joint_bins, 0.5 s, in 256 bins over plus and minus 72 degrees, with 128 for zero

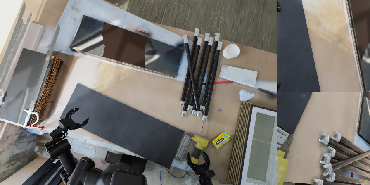R joints 35 -8 -59 -138 -4 41 75, 259 -443 130, 74 31 -60, 37 -93 -3, 103. L joints 32 7 59 -139 2 42 -77, 264 433 135, 74 -34 -58, -40 -92 2, 103. Camera 417 52 1190, 11 4 -99, 31 -95 0

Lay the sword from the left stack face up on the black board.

128 128 128 128 128 128 128 255 129 116 137 117 131 142 145 238
